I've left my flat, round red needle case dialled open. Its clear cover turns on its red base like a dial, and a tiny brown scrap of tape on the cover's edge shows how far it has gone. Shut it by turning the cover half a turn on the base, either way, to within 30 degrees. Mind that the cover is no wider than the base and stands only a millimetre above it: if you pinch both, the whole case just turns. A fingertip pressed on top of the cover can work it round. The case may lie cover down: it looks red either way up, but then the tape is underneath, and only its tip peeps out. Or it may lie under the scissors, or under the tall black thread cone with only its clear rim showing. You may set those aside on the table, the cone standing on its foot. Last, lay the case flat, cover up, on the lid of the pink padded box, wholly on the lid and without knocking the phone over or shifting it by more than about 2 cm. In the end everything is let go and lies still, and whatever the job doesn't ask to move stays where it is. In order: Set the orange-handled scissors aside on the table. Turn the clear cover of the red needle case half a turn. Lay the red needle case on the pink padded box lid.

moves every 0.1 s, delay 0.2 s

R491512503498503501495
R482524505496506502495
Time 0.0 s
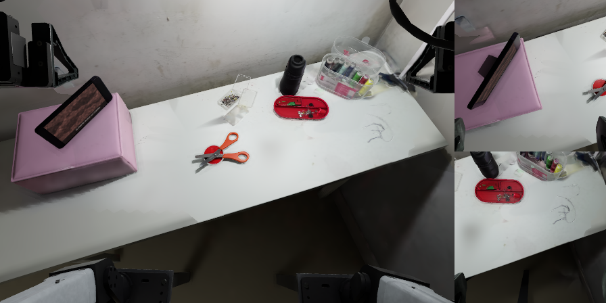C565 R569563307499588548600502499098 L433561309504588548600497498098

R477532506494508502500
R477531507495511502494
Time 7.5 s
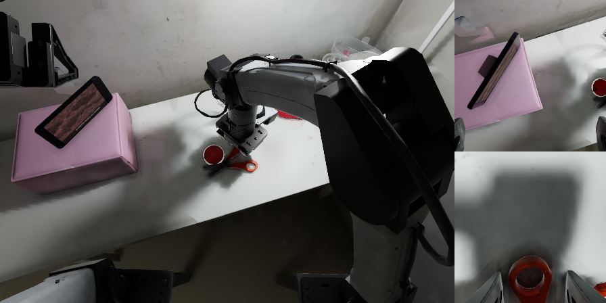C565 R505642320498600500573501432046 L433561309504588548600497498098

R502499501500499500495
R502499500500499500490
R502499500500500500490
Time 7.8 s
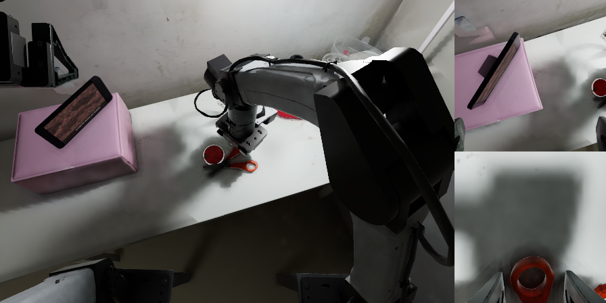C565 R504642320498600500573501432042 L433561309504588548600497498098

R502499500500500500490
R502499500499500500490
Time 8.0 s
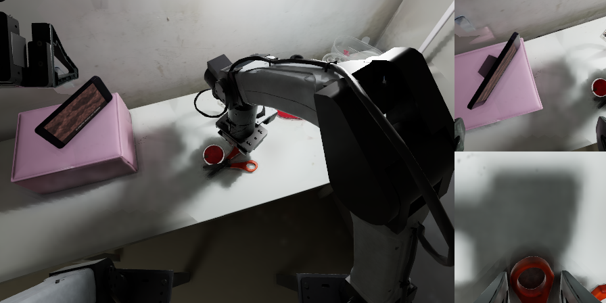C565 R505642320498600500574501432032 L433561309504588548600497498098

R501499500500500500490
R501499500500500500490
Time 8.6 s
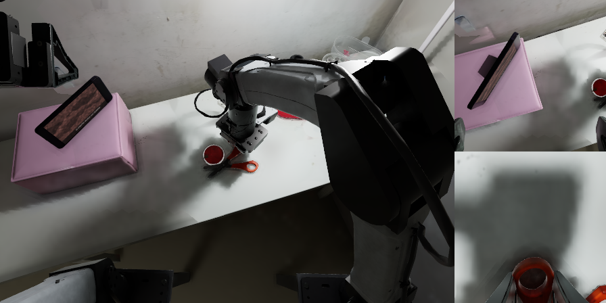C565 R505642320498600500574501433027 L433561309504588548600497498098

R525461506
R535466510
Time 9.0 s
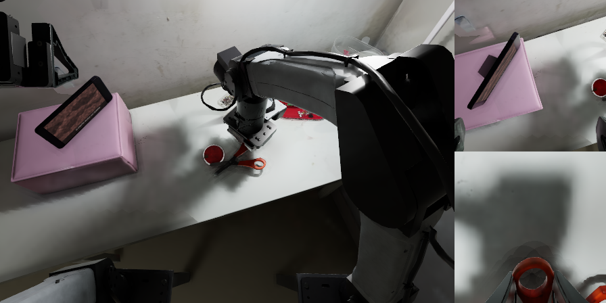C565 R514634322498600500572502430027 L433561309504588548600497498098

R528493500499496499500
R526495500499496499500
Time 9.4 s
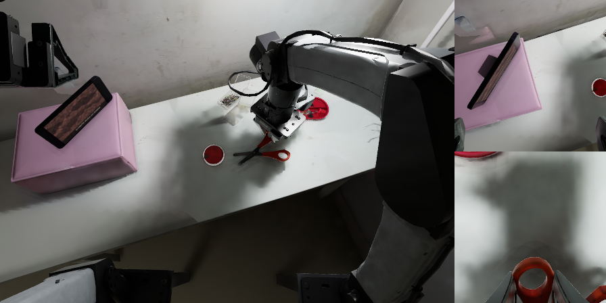C565 R525634324498600499571501430027 L433561309504588548600497498098

R521494504
R510498504503498501500
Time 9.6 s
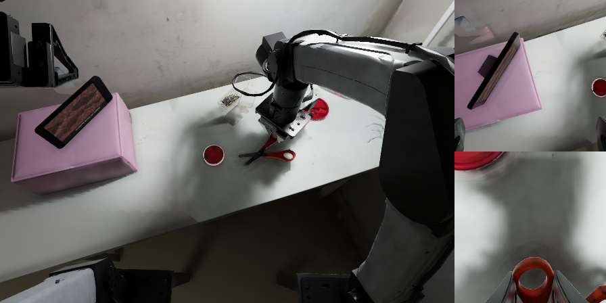C565 R529635324499600497572499431027 L433561309504588548600497498098

R501502504503497501500
R498505504503497501500
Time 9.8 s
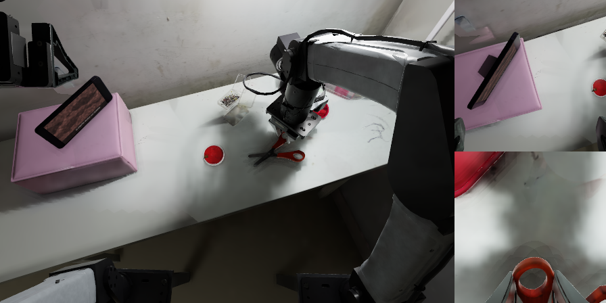C565 R533636324499600497572499430027 L433561309504588548600497498098

R498506504503498501500
R498504504
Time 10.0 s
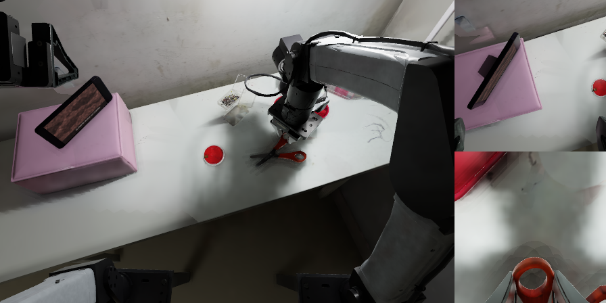C565 R533637324498600498573500432027 L433561309504588548600497498098

R497505504
R497505504
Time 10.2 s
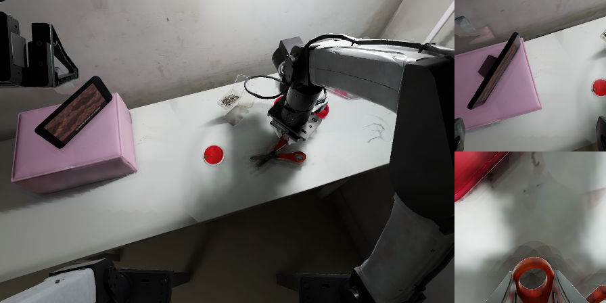C565 R533638324498600498573500432027 L433561309504588548600497498098

R497506503
R497507502
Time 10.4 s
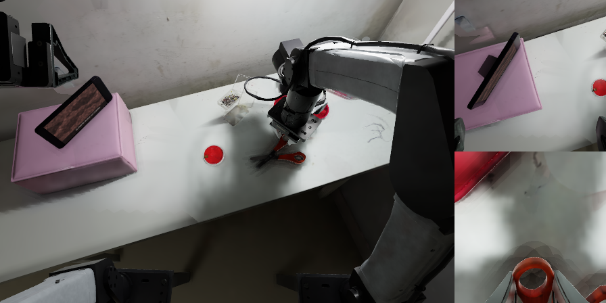C565 R533639324498600500573501432027 L433561309504588548600497498098

R498509501
R498508501
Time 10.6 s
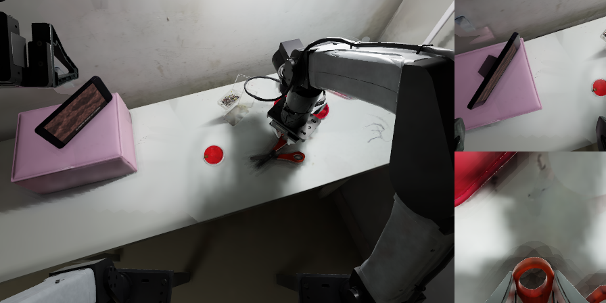C565 R533639325498600500573502432027 L433561309504588548600497498098

R498507500
R498505500
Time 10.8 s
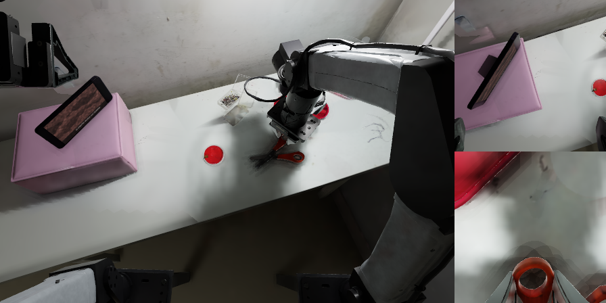C565 R533640325498600501574502432027 L433561309504588548600497498098

R498504500
R498503499
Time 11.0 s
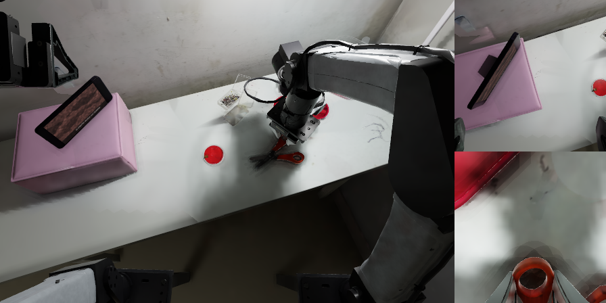C565 R533641325498600500574502432027 L433561309504588548600497498098

R498501500
hold
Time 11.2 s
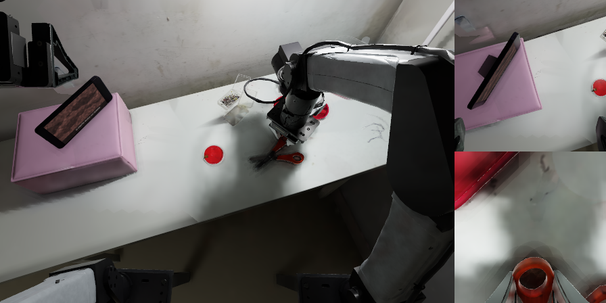C565 R533641325498600500574501432027 L433561309504588548600497498098

hold
hold
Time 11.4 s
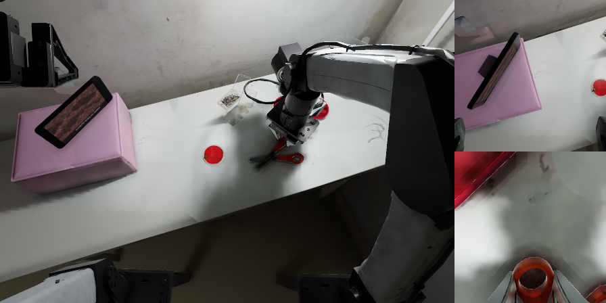C565 R533641325498600500574501432027 L433561309504588548600497498098

R499499501500501500514 L510512501497496499489
R499499501500501500514 L519523502495491498489
R499499501500501500509 L526532502493487497494
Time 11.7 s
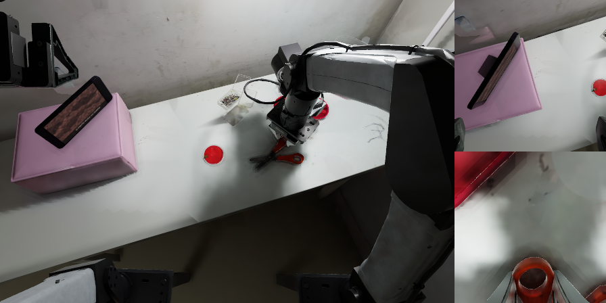C565 R533642325498600500574501432035 L435564309504589546600496499091

L515519502497487498500
R500488501 L512516504499484498489
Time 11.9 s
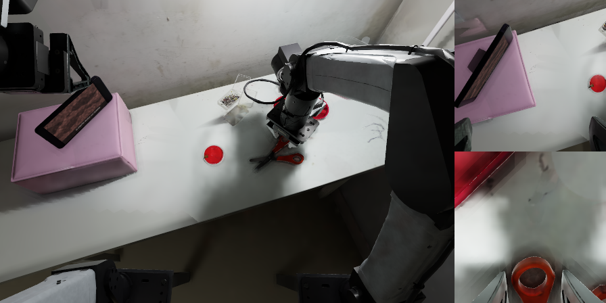C565 R533642325498600499574501432040 L440569309505591541600495500088

R500478500 L514518505498482498489
R501469500 L521527504496482498494
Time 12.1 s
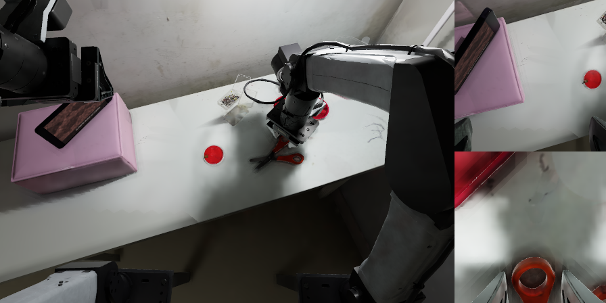C565 R533641325498600499573501432040 L443573309503592538600494508080

R501473498 L514519504497485498500
R505470495501500500500 L513521506496483498488
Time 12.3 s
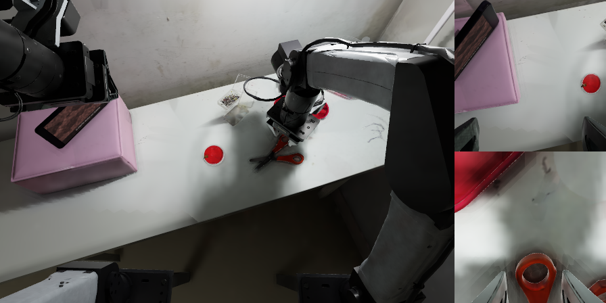C565 R533638326498600499573500432040 L448577308502594535599493513077

R509467492502500499500 L515524507496482498489
R511462492503499499500 L522532505494482498494
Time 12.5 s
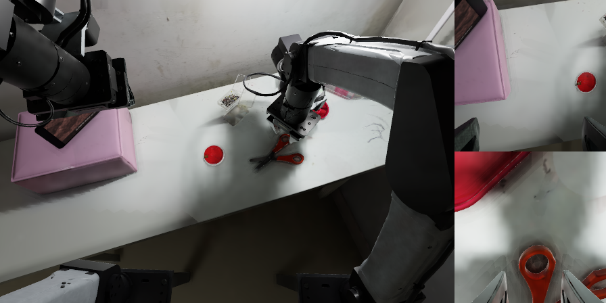C565 R533637325498600498573500432040 L449579309501594534598492518071

R509468495504499499500 L515525504495486499500
R515469493507497496500 L514524505495484499489
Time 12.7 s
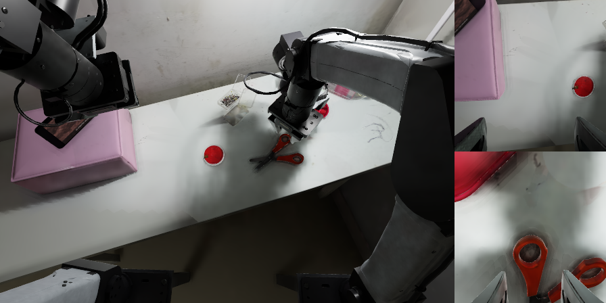C565 R533633324498600498573500432040 L453584309500595530597492524066

R522469490509495494500 L517525505496483498489
R527467486511494492500 L522532504493482498494
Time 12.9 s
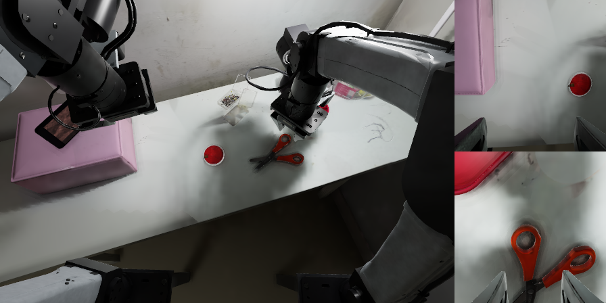C565 R534629323498600500574501432040 L456588310499596527595492530060

R523475489509495493500 L516525503495486499500
R525475488508495492500 L516525504495485499489
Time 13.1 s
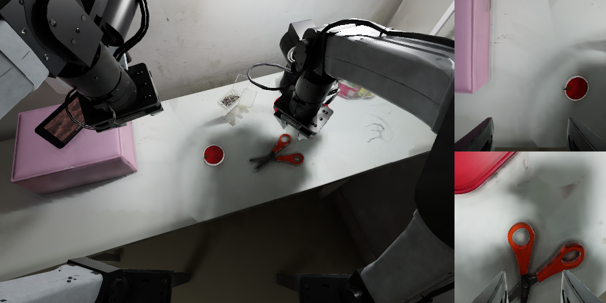C565 R537624322501600505575503434040 L460593310499597524593492537055

R528475486508494491500 L518526503495484498489
R534470482509494490500 L523533502493483498494
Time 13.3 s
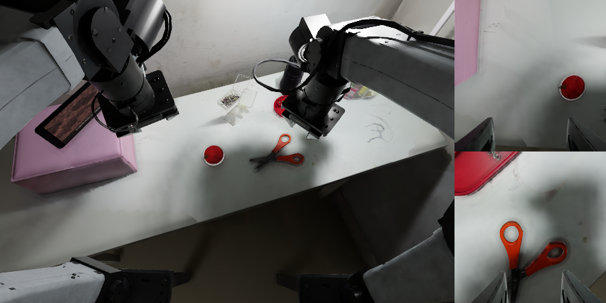C565 R540620320504599511577504436040 L464597311498598520589492544047

R527474486508495492500 L517526500494487499500
R527473486509494491500 L512520500493486498488
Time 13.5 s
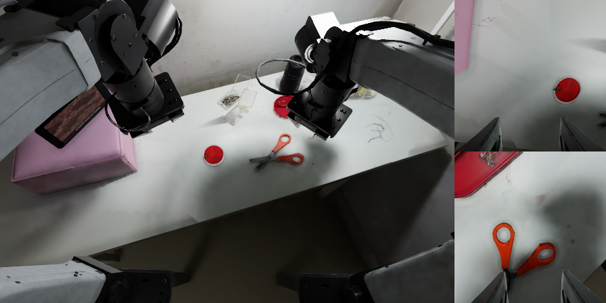C565 R543617318506599514578504437040 L467601311498598518587493548044

R529475484508494490500 L509514499493484497489
R534472480509494490500 L511514499491484497494
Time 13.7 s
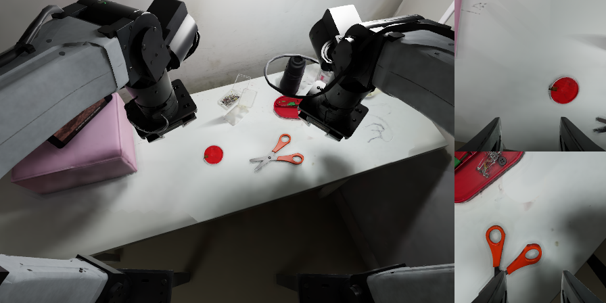C565 R546612317508598519579505439040 L470605312498599515585494553038

R536466481511493489500 L514516500491485497493
R535465481511493489500 L517516501493486496493
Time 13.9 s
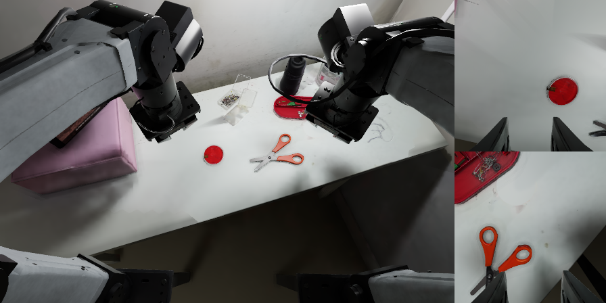C565 R552607314512596525581505442040 L471609312498600509579496561031

R534468481510492488500 L519517499494487497500
R524480486506494491500 L523522500495490497500
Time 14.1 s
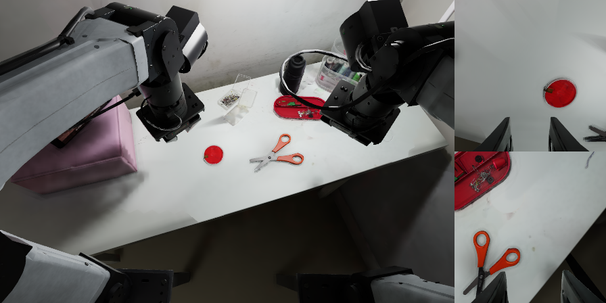C565 R555602312514594529582505443040 L473611312498600507576497565026

R515491491503495493500 L525527501496492498500
R508500495500497495500 L524528501496493499500
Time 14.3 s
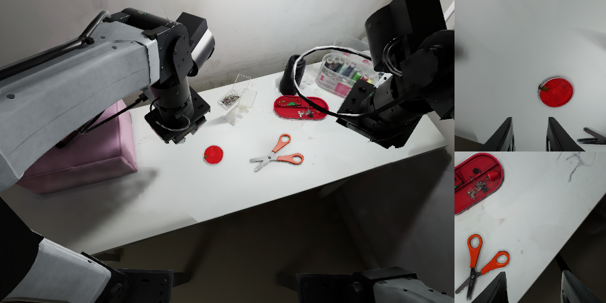C565 R560597309517592535584504446040 L478615312500600504572497569026

R506502496500498496500 L516521500497495499500
R505501497500499497500 L511519498497495500500
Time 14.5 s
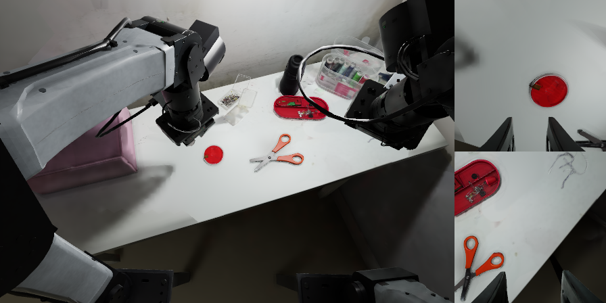C565 R560597309518592535585503447040 L481618313501600504571497570026

R505501497 L509517497497495500500
R504499498 L508519496496496501500
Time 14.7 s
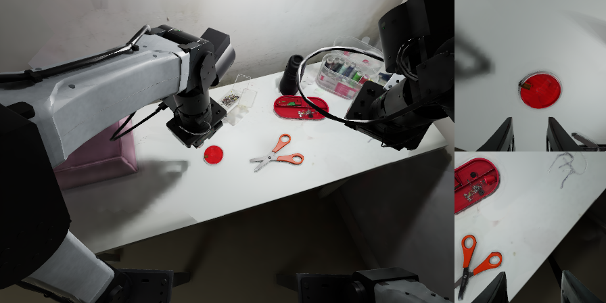C565 R560598308519592534585502448040 L484621314502600504569496572026

R503498499 L508519495495497501500
R502497501 L505516494495497501500
